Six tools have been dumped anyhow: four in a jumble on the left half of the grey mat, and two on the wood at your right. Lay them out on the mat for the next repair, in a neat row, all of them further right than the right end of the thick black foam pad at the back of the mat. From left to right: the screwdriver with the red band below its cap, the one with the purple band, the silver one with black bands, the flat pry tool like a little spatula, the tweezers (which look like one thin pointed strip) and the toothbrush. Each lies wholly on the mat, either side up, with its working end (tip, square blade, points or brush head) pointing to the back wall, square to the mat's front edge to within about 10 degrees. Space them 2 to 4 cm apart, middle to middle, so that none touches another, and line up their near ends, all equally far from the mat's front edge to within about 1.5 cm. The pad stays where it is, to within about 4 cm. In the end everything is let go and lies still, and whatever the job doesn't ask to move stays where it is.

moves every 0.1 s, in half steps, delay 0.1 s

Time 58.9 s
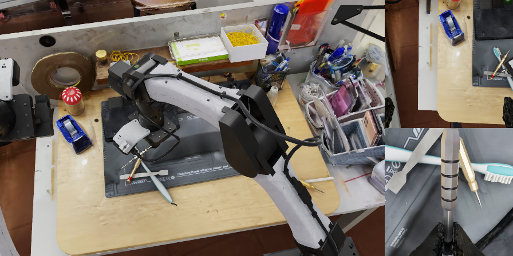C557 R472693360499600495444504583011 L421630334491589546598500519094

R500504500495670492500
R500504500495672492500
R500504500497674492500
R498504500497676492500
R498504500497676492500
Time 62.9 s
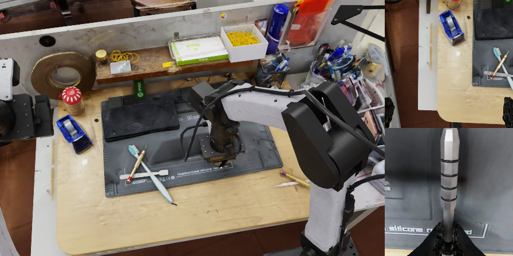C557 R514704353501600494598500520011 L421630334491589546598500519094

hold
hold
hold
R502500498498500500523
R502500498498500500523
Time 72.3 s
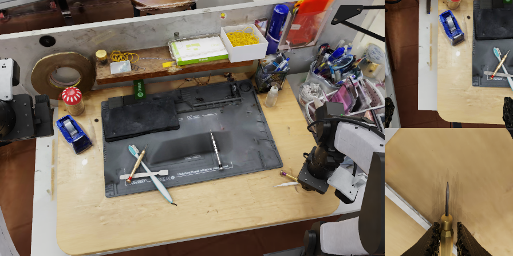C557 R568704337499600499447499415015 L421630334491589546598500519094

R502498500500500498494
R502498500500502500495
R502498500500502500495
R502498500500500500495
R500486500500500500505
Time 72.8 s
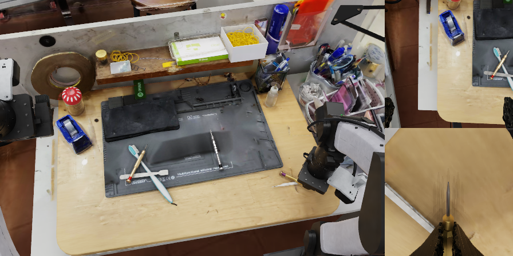C557 R568704337499600499447499415010 L421630334491589546598500519094

R500474500
R500454500
R502436500
R502436496
R501444490
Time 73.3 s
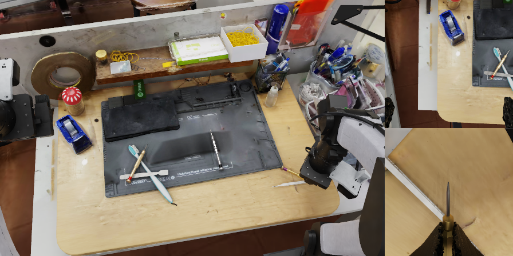C557 R568696340499600501447501415010 L421630334491589546598500519094

R499468484
R499482484
R499490488
R501490494
R502490498
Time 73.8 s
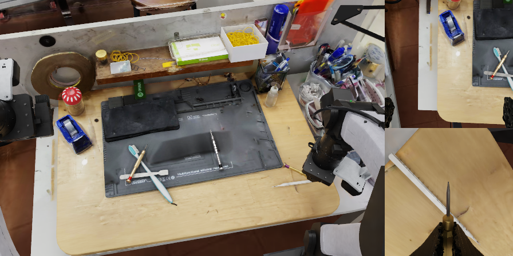C557 R567694338499600498447498415010 L421630334491589546598500519094

R502490498
R502490500
R502492502
hold
hold
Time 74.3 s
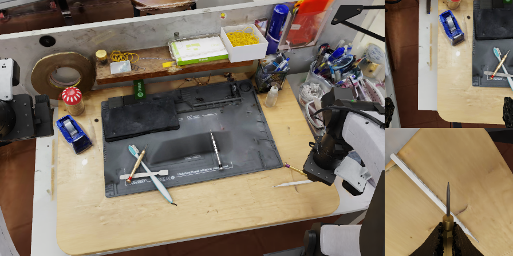C557 R567692338499600499447499415010 L421630334491589546598500519094

hold
hold
R500502500500452500500
R500502500500406500500
R500500500500368500500
R500500500500348500500
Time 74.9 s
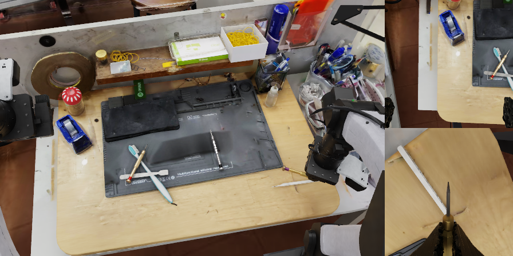C557 R568692337499600499469499405010 L421630334491589546598500519094

R500502500500338500500
R500502502502332500500
R485502507502370500500
R471502515500410500500
R448502525500436500500
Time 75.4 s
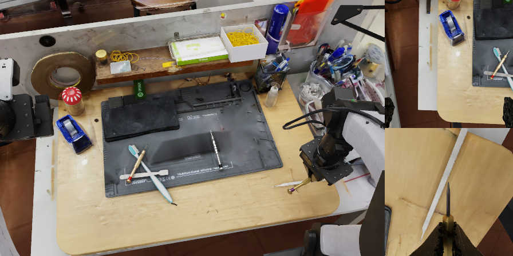C557 R567692337499600499552499415010 L421630334491589546598500519094

R427502535500444500500
R442506525498462500500
R438508528498466500500
R433508532500466500500
R431510534500466500500
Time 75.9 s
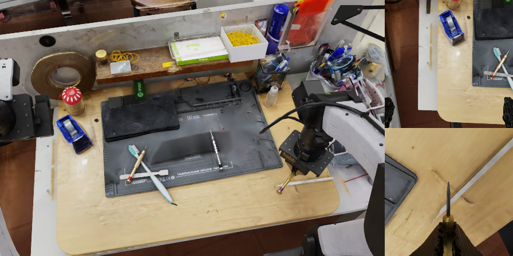C557 R555691342500600498578498437010 L421630334491589546598500519094

R427510537500466502500
R423510541500466502500
R429510539502468502500
R423512537502464502500
R419512537500462502500
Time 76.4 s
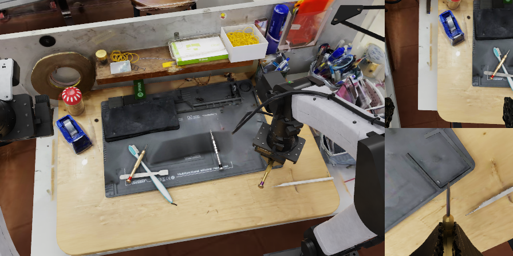C557 R542691347501600496589497455010 L421630334491589546598500519094

R425512537500466504500
R423514535500464504500
R419514531498462502500
R422516529498464502500
R418516527496462502500
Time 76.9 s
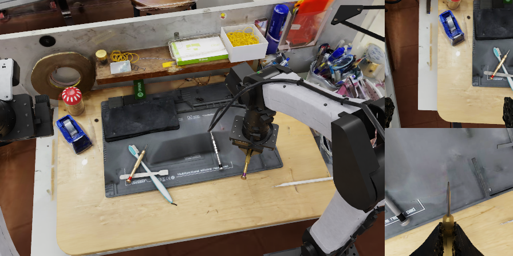C557 R529691354501600498597498474010 L421630334491589546598500519094

R420518523496460502500
R428518521494464503500
R423524517494460501500
R425528513492460501500
R436528508492466501500
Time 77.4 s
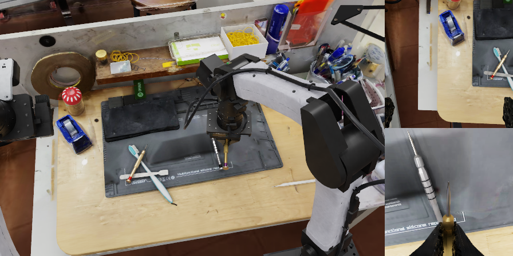C557 R514691362501600499600499498010 L421630334491589546598500519094

R444536503492468501500
R452538500492472499500
R458538500492476501500
R463542495492482501500
R471544495492486501500
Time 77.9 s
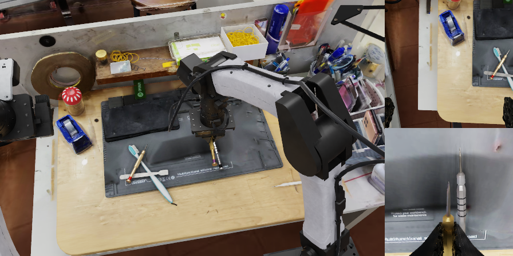C557 R507694364501600498599499511010 L421630334491589546598500519094

R471542495494490503500
R471542495496492502500
R474542496496492504500
R474542496498494504500
R478546496496494504500
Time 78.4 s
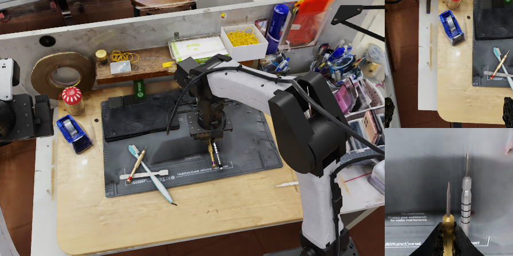C557 R507697365503600496599498514010 L421630334491589546598500519094

R479548494496494504500
R481548490496494502500
R483550487494496503500
R485548485494496501500
R485544485494496501500
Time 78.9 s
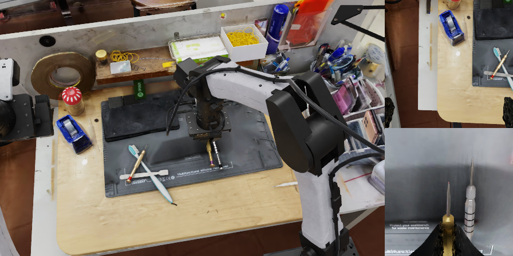C557 R506699366502600498599499515010 L421630334491589546598500519094

R485542485494496501500
R487540485494496501500
R486540483494496501500
R486540483494496501500
R489534485494496501500
R489520493
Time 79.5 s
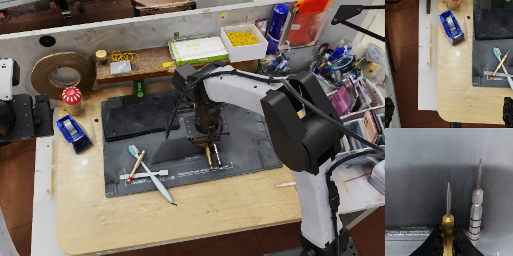C557 R505702364503600496599498516010 L421630334491589546598500519094

R492506499
R496500500
hold
hold
hold
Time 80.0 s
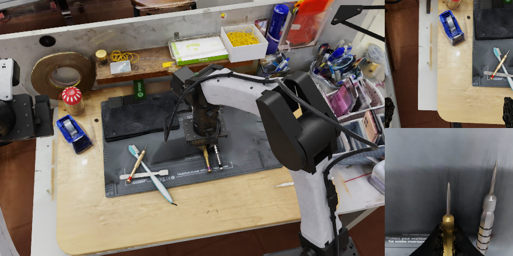C557 R504704364502600496599499517010 L421630334491589546598500519094

hold
hold
R502498498500500500519
R502498498500500500519
R502498500500500500512
R500496500
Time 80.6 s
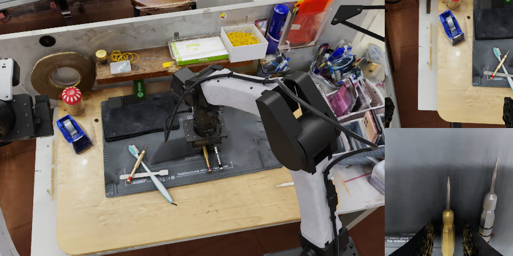C557 R504704364502600495599499517027 L421630334491589546598500519094

R500478502
R500462502
R512448499500486502500
R524434496502472502500
R543432492504460504500
R559434487505452506500
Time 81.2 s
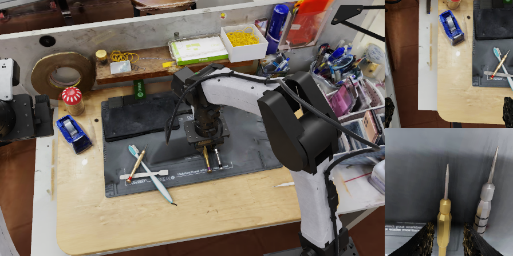C557 R505702362503600494597499525027 L421630334491589546598500519094

R578452479504450504500
R586468476502448502500
R582478476502444502500
R577480485507442505500
R573480489509442507500
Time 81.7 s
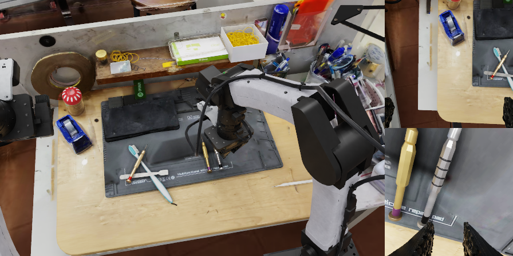C557 R520697356503600492585502553027 L421630334491589546598500519094

R572480492511442507500
R570480496511442507500
R570482494511442507500
R572486494511442505500
R574486491511440505500
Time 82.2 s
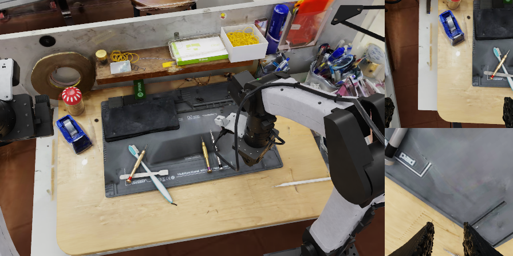C557 R536696350502600492560505580027 L421630334491589546598500519094

R574486491512440505500
R574486491512440503500
R574488491512438503500
R574488491510438501500
R573490489510440501500
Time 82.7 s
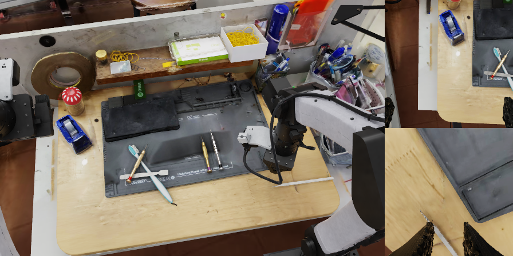C557 R550696345500600494530506595027 L421630334491589546598500519094

R569490490510444501500
R556490493510452499500
R546490496508458499500
R540490496508464497500
R538492497508470497500
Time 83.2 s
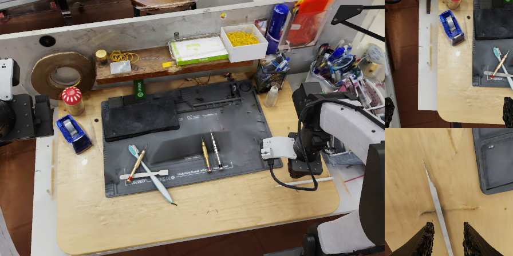C557 R559696343499600495506505600027 L421630334491589546598500519094

R534492497508476497500
R530490499508480497500
R528490499508484497500
R528490499508486497500
R528492497506486497500
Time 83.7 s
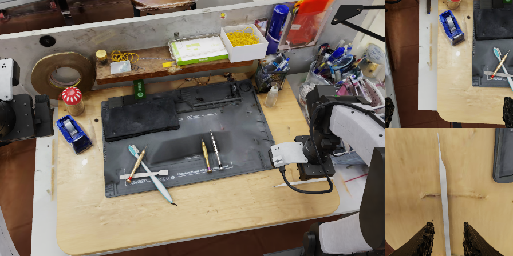C557 R564696341499600496492504600027 L421630334491589546598500519094

R524492498506488497500
R518492500506492495500
R514490501506496495500
R512490503506498495500
R512490503506500497500
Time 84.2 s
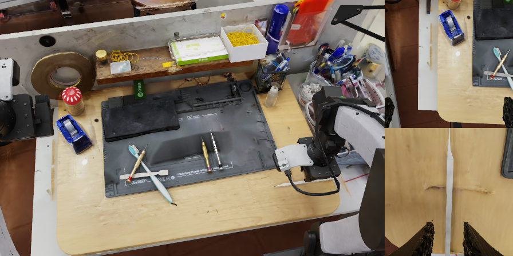C557 R566696341498600496486504599027 L421630334491589546598500519094

R510490503506502497500
R512490503506502495500
R508492501506502495500
R506496501
R504500500
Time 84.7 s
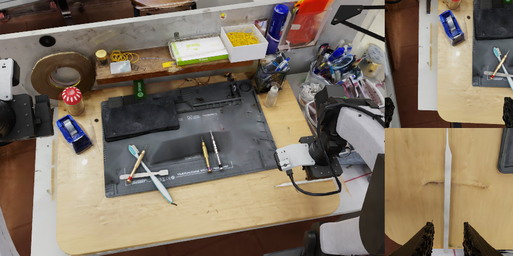C557 R567695341500600499485501599027 L421630334491589546598500519094

hold
hold
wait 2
R502514504
R507528507
R507538505
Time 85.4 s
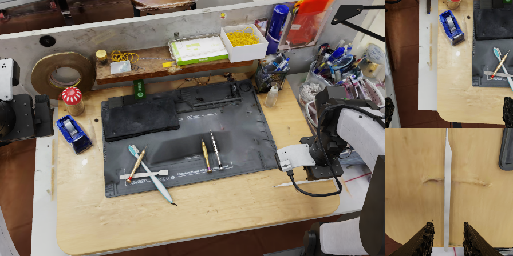C557 R567696341500600500486500599027 L421630334491589546598500519094

R505540506
R501532506
R501526506
R501524506
R500522502
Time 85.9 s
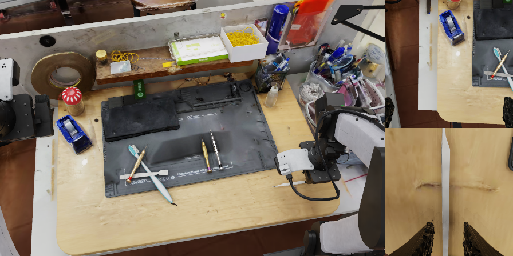C557 R568701342500600500487500599027 L421630334491589546598500519094

R500522500
R500522500
R498522496
R497520492
R497516494
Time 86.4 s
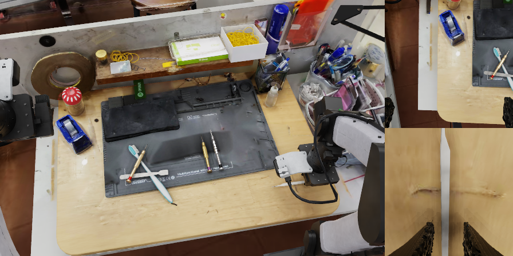C557 R568704341500600501487499599027 L421630334491589546598500519094

R498510496
R498508500
R498508498
R498508498
R498508496
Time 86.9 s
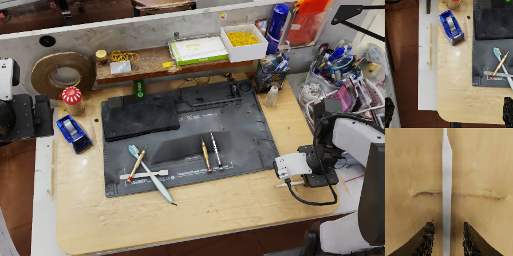C557 R568705341501600501487499599027 L421630334491589546598500519094

R498506496
R498504498
R500504498
R500504498
R500504498
R500504498
R500504498
R500504498
R500504498
R500504498
R500504498
R500504498496500500495
R500504498496500500495
R500504498498500502490
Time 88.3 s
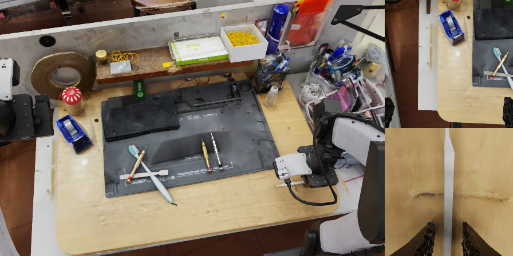C557 R568705341501600500486500599025 L421630334491589546598500519094

R498504500498500502490
R498504500498500502490
R498504500498500500493
R498504500498500502494
R498504500498500502495
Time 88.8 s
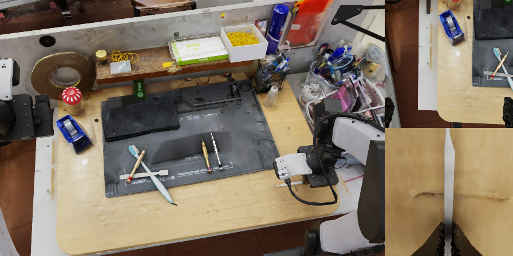C557 R568705341501600500486500599007 L421630334491589546598500519094

R498504500498500502495
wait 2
R498504500498500502505
R498492500
R498478500
R498458500
R498436500
R498430502
R498430498
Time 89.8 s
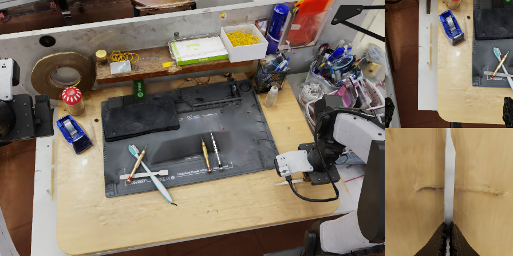C557 R568702341500600498486502599006 L421630334491589546598500519094

R497450492
R497464490
R497474492
R500474496
R500474500
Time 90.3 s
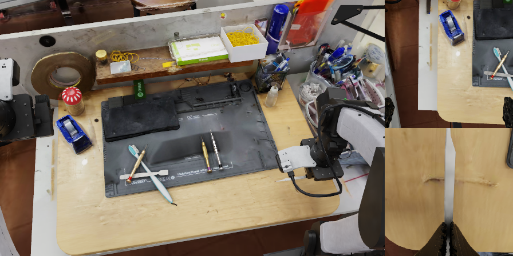C557 R568697341500600497486503599006 L421630334491589546598500519094

R498474502
R498478504
R498488502
R498496498
hold
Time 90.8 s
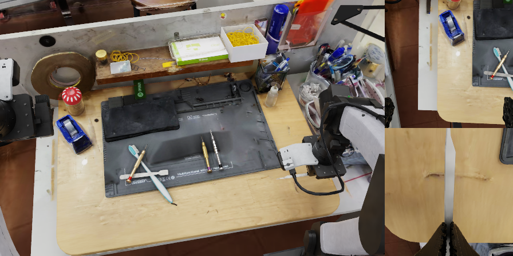C557 R568694341500600498486502599006 L421630334491589546598500519094

hold
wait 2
R493500507502508500500
R485500511502514500500
R472498521502528500500
R460498528502540500500
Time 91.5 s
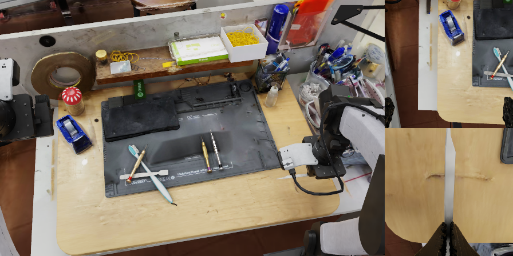C557 R568694341500600498489502599006 L421630334491589546598500519094

R451502533500550500500
R449508533496560500500
R449510533496564500500
R447510535498566500500
R447510535498568500500
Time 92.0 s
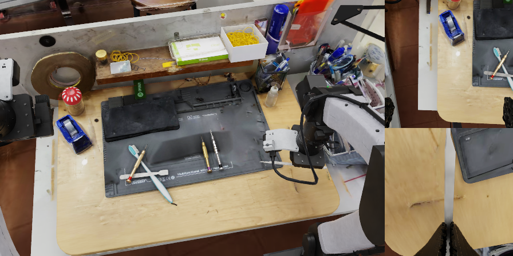C557 R559693347500600499515501599006 L421630334491589546598500519094

R447510537498568500500
R447510537500568500500
R445510537500568500500
R443510537500568500500
R443512539500568500500
